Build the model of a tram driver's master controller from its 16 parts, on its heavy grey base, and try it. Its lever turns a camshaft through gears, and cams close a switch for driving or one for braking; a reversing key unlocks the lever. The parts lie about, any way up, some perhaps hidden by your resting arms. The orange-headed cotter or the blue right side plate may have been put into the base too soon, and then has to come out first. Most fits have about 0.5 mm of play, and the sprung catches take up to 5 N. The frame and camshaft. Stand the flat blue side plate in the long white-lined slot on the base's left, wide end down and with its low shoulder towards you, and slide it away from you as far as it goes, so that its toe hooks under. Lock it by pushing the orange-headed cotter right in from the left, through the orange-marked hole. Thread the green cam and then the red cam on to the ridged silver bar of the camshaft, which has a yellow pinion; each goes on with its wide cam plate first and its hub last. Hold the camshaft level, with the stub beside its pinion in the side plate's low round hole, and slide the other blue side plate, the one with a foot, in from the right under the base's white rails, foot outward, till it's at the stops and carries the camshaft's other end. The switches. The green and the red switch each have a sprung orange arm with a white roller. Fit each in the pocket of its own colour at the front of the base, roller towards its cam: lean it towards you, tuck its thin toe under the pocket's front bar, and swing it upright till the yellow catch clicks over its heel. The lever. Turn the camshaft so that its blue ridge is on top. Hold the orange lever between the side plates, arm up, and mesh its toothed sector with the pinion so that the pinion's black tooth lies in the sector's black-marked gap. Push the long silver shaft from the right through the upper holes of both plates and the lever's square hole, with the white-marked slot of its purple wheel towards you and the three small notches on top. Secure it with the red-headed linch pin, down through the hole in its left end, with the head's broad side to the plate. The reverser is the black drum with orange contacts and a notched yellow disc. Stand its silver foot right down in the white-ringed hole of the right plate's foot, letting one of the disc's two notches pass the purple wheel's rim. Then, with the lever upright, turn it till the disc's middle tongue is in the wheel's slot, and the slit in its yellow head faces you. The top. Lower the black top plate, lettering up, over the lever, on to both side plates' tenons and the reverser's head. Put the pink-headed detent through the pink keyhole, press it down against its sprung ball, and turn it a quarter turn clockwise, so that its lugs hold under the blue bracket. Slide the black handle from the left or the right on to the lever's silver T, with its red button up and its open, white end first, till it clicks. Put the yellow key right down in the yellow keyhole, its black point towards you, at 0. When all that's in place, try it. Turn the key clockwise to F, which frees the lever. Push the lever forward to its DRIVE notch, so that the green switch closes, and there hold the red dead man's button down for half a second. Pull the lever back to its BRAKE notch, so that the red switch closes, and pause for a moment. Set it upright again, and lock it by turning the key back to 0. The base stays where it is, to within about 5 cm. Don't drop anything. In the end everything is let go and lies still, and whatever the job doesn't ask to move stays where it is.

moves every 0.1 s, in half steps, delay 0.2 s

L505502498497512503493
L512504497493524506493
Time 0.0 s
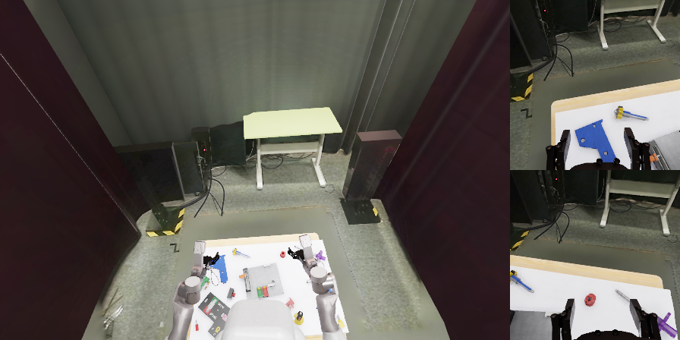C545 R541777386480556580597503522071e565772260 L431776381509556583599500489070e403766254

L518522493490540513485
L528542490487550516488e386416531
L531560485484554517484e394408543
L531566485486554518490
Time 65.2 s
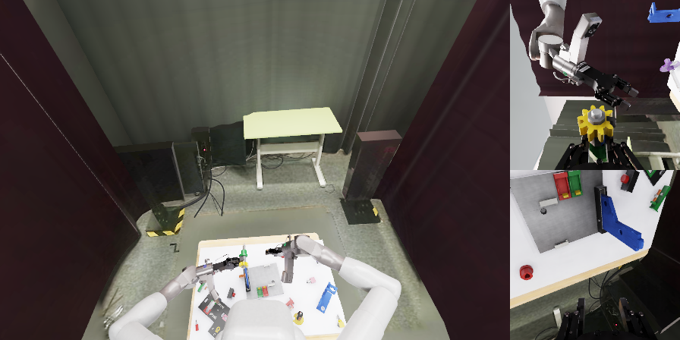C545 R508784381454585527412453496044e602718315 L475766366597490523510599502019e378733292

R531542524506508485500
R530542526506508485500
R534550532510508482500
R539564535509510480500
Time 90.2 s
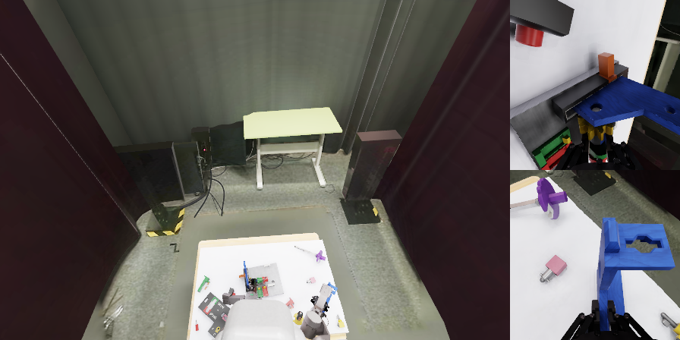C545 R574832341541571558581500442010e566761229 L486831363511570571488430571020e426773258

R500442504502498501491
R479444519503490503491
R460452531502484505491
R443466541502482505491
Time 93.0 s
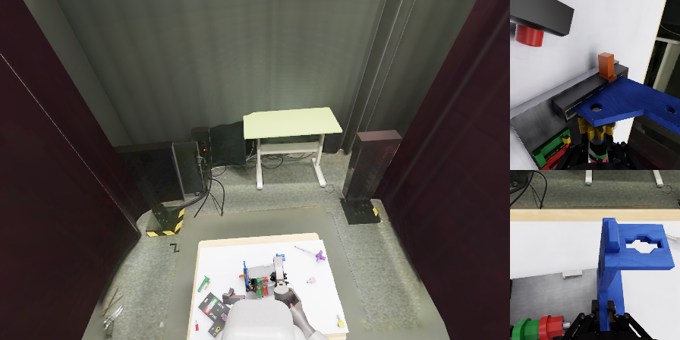C545 R517822373498571571600499503010e564772261 L486831363511570571488430571019e426773258

R493510506501496498491
R493510506
R495506507
R498502506
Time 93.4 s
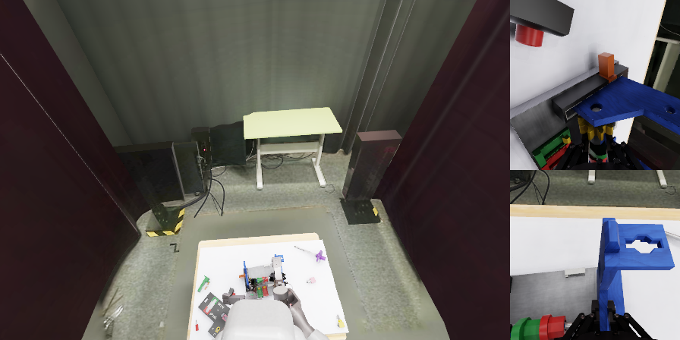C545 R516825373497571570600499505010e564772263 L486831363511570571488430571019e426773258

R496496505
R497496503
R497496503
R498496504
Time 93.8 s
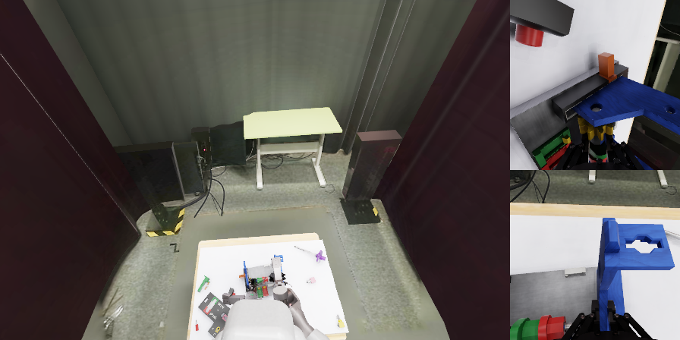C545 R515826374497571570600498506010e564772263 L486831363511570571488430571019e426773258

R498496504
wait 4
R496508500501498498491
R494514499
R494516498
R492510499
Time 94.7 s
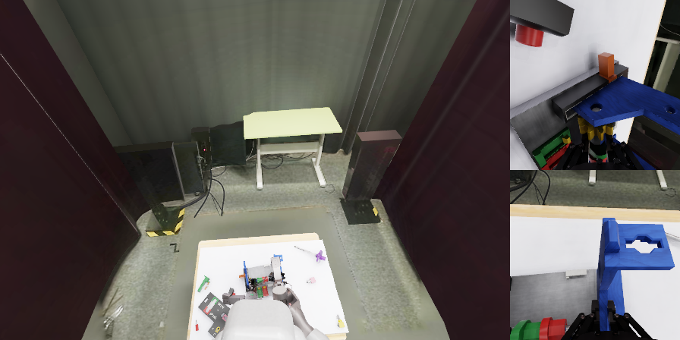C545 R515826374497570571600498506010e564772264 L486831363511570571488430571019e426773258

R486504496
R490502498
R490502498
R490502498
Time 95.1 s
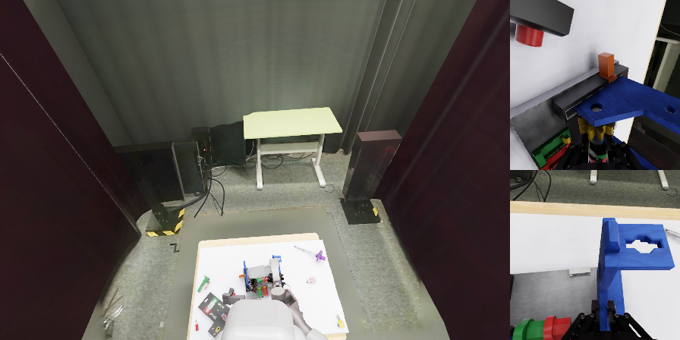C545 R513828374497570571600497507010e563772264 L486831363511570571488430571019e426773258

R491502496
R496502498
hold
hold
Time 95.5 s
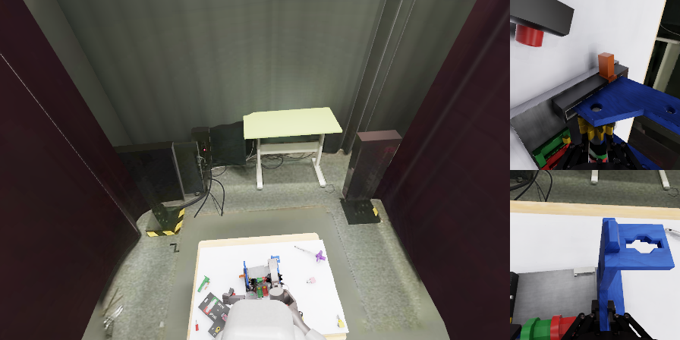C545 R511828374497570571600497507010e562772264 L486831363511570571488430571019e426773258

R500502496499498502491
R500502491501494503491
R499502493499488502491
R498504495498486499491
R502502501499488502491
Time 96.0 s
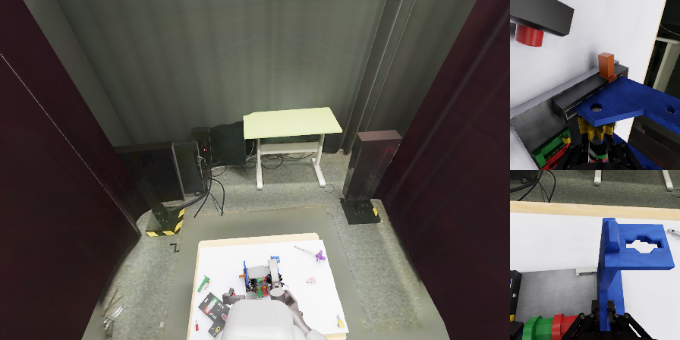C545 R511828373494570571600499510010e564772264 L486831363511570571488430571019e426773258

R506500502498492504491
R506500502
R504500502
R504502502
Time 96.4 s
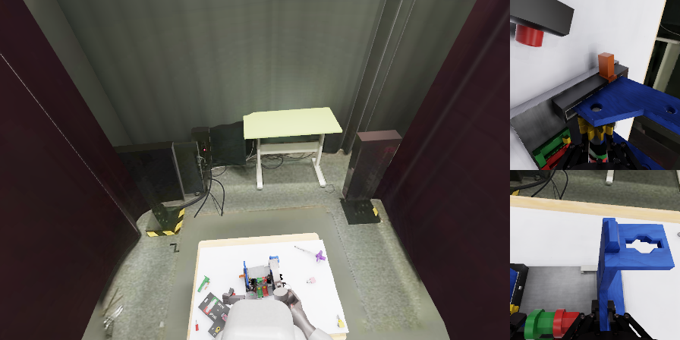C545 R510828373488570570599501517010e568771265 L486831363511570571488430571019e426773258

R504502502
R504502502
hold
hold
R504502502
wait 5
R494500499
R486500498501500503491
R479500498
R476500496
